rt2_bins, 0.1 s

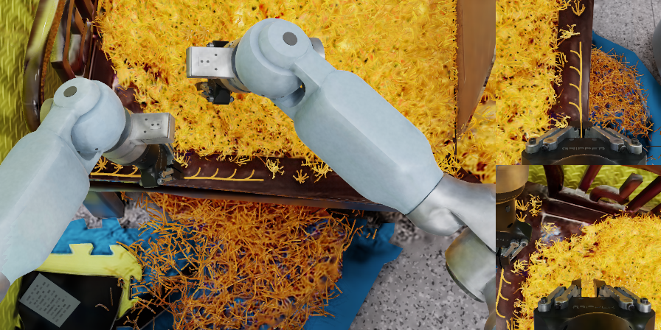R 623 52 114, 35 32 -88, 94 -16 31, 19. L 499 105 10, -7 -34 -94, -98 20 0, 3. Camera 114 58 1286, 29 -5 -96, -17 -99 0

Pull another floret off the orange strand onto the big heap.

0 134 124 123 120 122 128 255 128 128 128 128 128 128 255
